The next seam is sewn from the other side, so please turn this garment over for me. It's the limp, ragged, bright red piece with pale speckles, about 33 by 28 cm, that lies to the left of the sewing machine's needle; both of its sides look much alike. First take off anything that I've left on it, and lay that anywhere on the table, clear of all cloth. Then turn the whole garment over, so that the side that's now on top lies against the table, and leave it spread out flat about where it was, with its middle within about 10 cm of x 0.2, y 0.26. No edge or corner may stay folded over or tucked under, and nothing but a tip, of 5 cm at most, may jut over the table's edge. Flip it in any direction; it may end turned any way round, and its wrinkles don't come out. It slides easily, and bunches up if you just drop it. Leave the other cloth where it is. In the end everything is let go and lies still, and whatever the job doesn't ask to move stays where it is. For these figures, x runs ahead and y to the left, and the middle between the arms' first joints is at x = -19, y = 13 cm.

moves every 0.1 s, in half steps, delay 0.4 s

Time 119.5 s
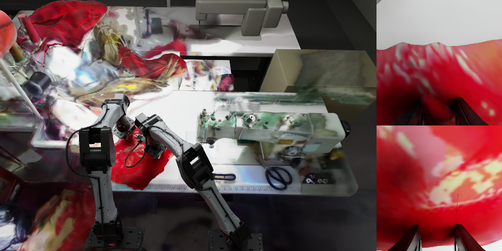C556 R468741367503600501556498583031 L429740391502600504557495582030

R498506498 L503520488492500501500
R511506509502488498500 L505520477492484499500
R524506517502472498500 L508520465492468499500
R533506526502458498500 L509518453492456499500
R538506532502450498500 L509514443492450499500
R543506537502446496500 L512514430488448497500
R545506541503444494500 L513514422486446498500
R541506542505444493500 L514514416483444496500
R535504540505444493500 L514514412481444496500
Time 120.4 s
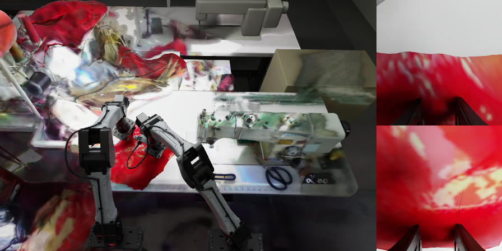C556 R469741369500600500540500592031 L429741390501600509540491591030

R529506541505444495500 L513514408481444496500
R523506540505442495500 L515514406481444496500
R518508530503458494500 L513514420482460498500
R513508523503474494500 L511514436480476498500
R510486517505486493500 L508488451482490498500
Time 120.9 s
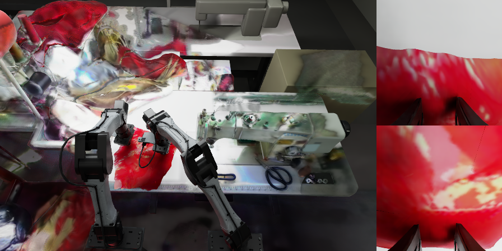C556 R474741374499600501508499600031 L430741382500599511507489599030

R510464513505494495500 L509464453484496498500
R511450527512498499500 L503448471482498498500
R515446539516500500500 L495432495484500498500
R519464556520500502500 L484438538488500497500
R522474572527500505500 L474464557488502497500
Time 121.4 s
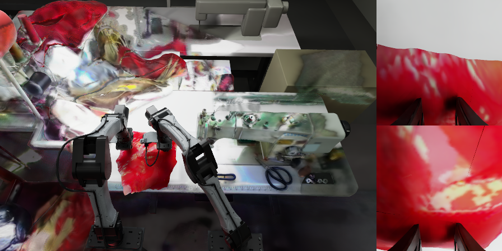C556 R474740376500600502494498600031 L430741378499600509494491599030

R519482574527500507500 L473488543484502498500
R517488577529500507500 L471498532482502498500
R511482573529500507500 L477492527484504498500
R506480570529500507500 L481486530488504499500
R505478558525500505500 L484484522488504499500
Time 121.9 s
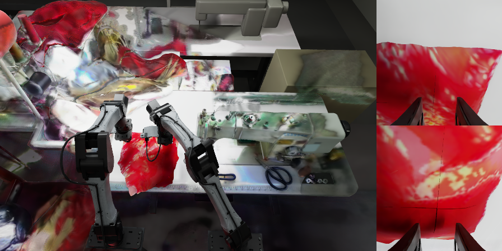C556 R475737384496599510494489599031 L428735388500600503493497600030

R506484552521500504500 L489488509488504499500
R508486549516500502500 L492490503490504499500
R509490545514502500500 L492492497490502499500
R509494543512502499500 L494492499492502499500
R509500539510502497500 L492490501494502499500
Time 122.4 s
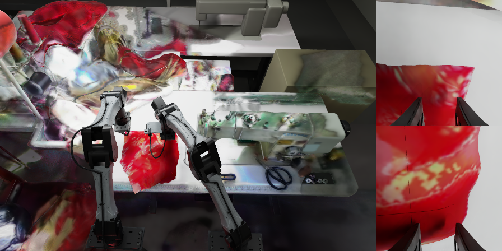C556 R476738393492598520494479598031 L426737397500600498493502600030

R510504537510502497500 L492490503
R512506533508502497500 L494490503
R513502529507502495500 L494488501
R511500527508502497500 L493486495
R513498523508502497500 L495484491
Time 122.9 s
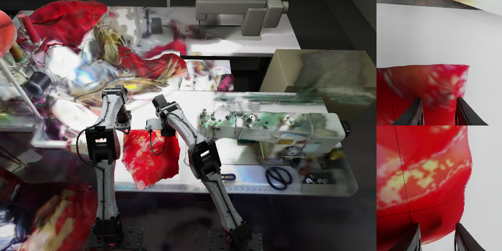C556 R475738398490596525494475597031 L425739400500600495493505600030

R512496519506502497500 L495482491
R512496519506502497500 L495482491
R512496517505504495500 L495484493
R512496517506504497500 L495490495
R512496515504502498500 L498490498
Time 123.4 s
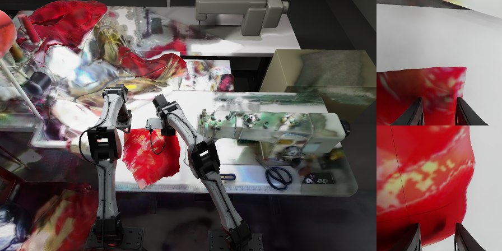C556 R476739399490596525494474596031 L425739401500600494494506600030

R509498511 L500490500
R505498507 L500492504
L500494504
R500502496 L500494502
R500500496 L500496502
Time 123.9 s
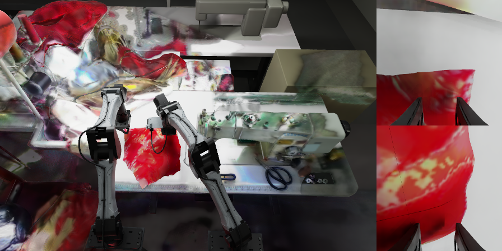C556 R477738401490596527495472596031 L425738400501600492494508600030

R498500496
R498500496
R498500496
R498500496
hold
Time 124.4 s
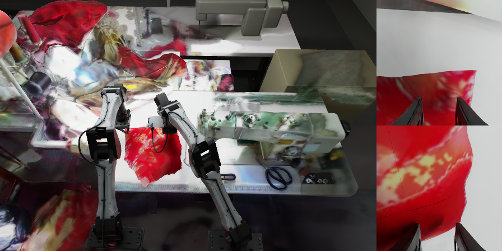C556 R478738402492596528495472596031 L425738400501600493494507600030

hold
hold
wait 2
L500496500
L500494502
L500494502
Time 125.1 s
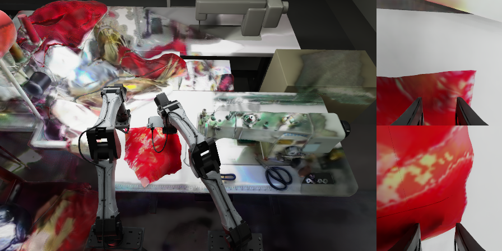C556 R478738402492596528495472596031 L425738400501600493494507600030

L500494502
L500494502
L500494502
L500494502
L500494502
R494498499 L519496490
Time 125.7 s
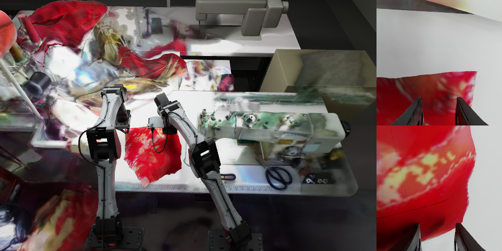C556 R478738401492596527495472596031 L425739400501600493494507600030

R491500495500496500500 L536498478504498502500
R491504493 L545506471
R491510493500494498500 L550516478506494501500
R491514495 L536534498508494501500
R491518495 L517552504504494502500
R491514495 L505546509502494500500
R491506495 L501534508
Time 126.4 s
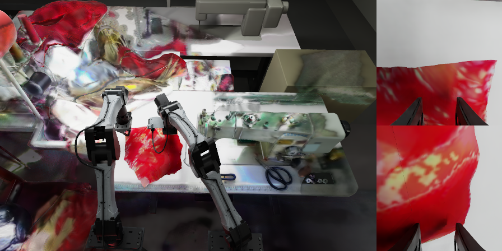C556 R478740401492596527494473596031 L429736395500600493495507600030

R491498471500500498500 L496530484498498500500
R488500449 L493530461
R484498431500502498500 L491524443496500500500
R481498428500504498500 L489514441498502500500
R483496454502506500500 L490514465
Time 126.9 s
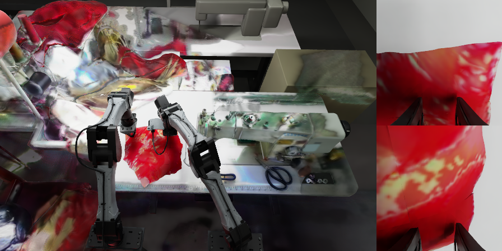C556 R477742402491596528493472596031 L432739395500600497494503600030

R488494479502506502500 L492516487
R492478497506506501500 L496500500
R496460500508506501500 L498482496
R497452510508506501500 L495472507
R498444520510504501500 L492464519
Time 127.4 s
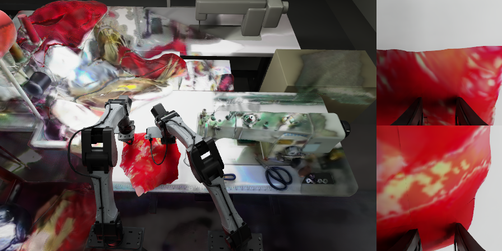C556 R476743390493596526492474596030 L431740386500600495494505600030

R500450536510504503500 L488480534494502501500
R502462548510504503500 L485510530488502501500
R506482548508502501500 L486546520480502500500
R510504533 L489564495474502501500
R515520522 L491558491476500501500
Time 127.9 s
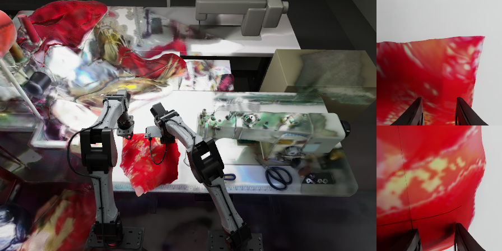C556 R475739391492596527493472596030 L431730392500600502494498600030

R510520519 L492546497480500500500
R505510524 L491542505484500500500
R505506524 L491546505484502500500
R507506521500502500500 L492552497482502500500
R508510519 L492552497482502500500
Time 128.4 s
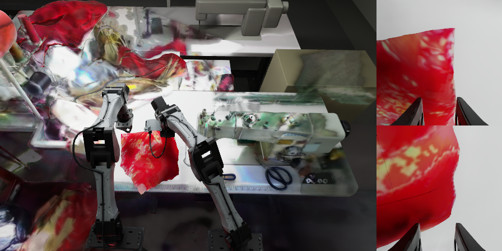C556 R475736397491595530494469595030 L429730397500600499494501600030

R508512517 L492550499482500500500
R504510514 L493548495484500500500
R501508510 L495548489484500500500
R501506506 L496550480482502500500
R500506504 L496548482484502500500
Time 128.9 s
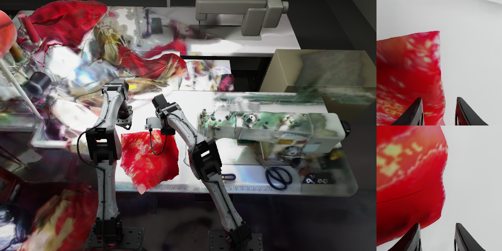C556 R476736401490595531495468595030 L428730401500600499495501600030

R500506504 L496550486486502500500
R500508504 L497548488486500500500
R500508504 L497546488488500499500
R502504504 L497534490490500501500
L499514494
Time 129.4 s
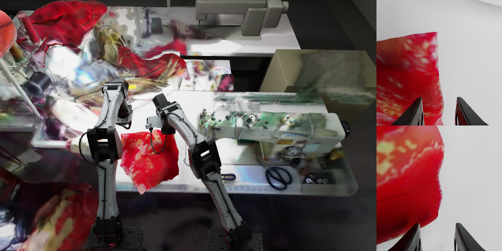C556 R476737401491595531495469595030 L428731401500600497495503600030

hold
hold
hold
hold
hold
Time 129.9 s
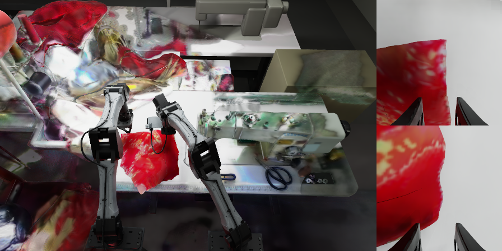C556 R476738402491595530495469595030 L428737400501600491495509599030

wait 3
L500496502
L500496502
L500496502
L498496502
L500496502
L500496502
L500496502
L500496502
R495500509504498500500 L489500507504496500500
R490502515508496501500 L478502515508490499500
R485504524510494501500 L480504514508492499500
R485510528512494501500 L483502508504492500500
R488512521510496499500 L492510503
R495510513506498499500 L498518500498496498500
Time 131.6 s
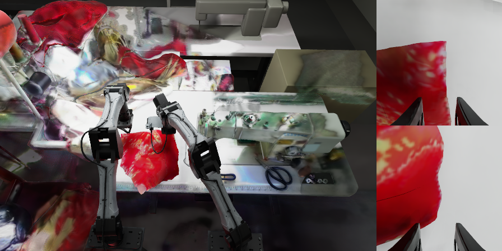C556 R476737403490594532494467594030 L427737401500600493494507600030

R499518508 L500528500
R503530506 L500536498494498499500
R502530504 L500534496494498499500
R502532502 L500538496492498499500
R500526504 L500538498492498499500
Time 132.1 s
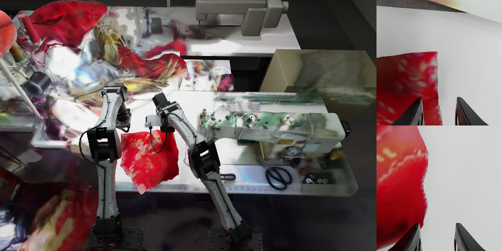C556 R474737406488593536493463593030 L425738402500600494492506600030

R502534500500500496500 L500540498492498499500
R504536498 L500532498494496499500
R504538500 L500520496
R506542499 L500514498
R506540497495500495500 L500514498
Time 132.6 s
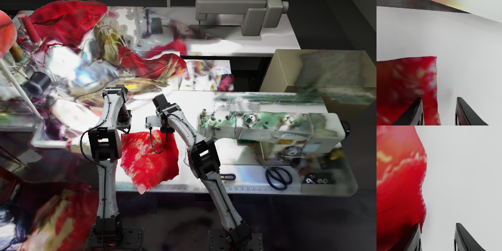C556 R474740406487592536492463592030 L425742402500600492492508599030

R506534497495500495500 L500514498
R504526498 L500514498
R504526496 L500512498
R505526495 L500510498
R505526495498500496469 L500508498498500498470
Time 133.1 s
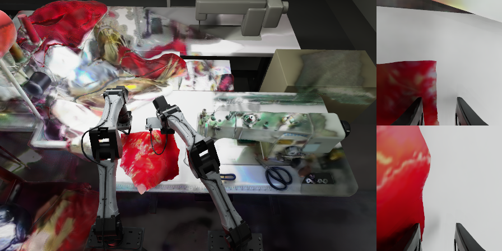C556 R473742407488592536492463593030 L425743401500600491492509599030

R505524495498500496469 L500508498498500498470
R504520496498502496489 L500510498498500498489
R504514498 L501510494498502498492
R506512497 L501508494498502498492
R506512497 L501508494498502498492
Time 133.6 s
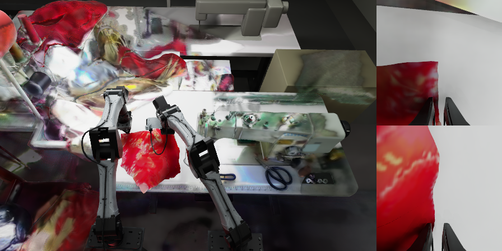C556 R474744406488593535492464593000 L425744402500600492491508599009

R504512498 L501508494
R504512498 L501508494
R504510498 L501508494
R504510498 L501508494
R504510498 L501508494
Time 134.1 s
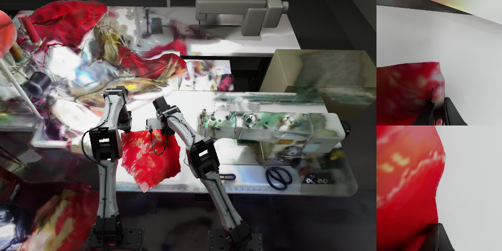C556 R473744406488593535492464593000 L425744402500600492490508599009

R504510498 L501508494
R504510498 L501508494
R504510498 L501508494
R504510498 L501508494
R504510496 L501508494
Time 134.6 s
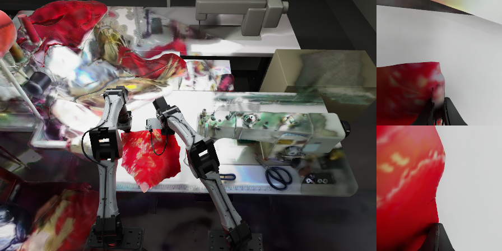C556 R473744407488593535492463593000 L425744402500600492490508599009

R509510489 L503504490
R516510482494502499500 L502502486
R521510475492502499500 L504498481
R522508467488502497500 L505496475496506500492
R526510461485504496500 L507494471494506499492
R533510454481504496500 L508490467492506499492
R531510454481504494500 L508490467490506499492
R529510456481504494500 L506492469490506499492
R528496463481504494500 L507492471490506499492
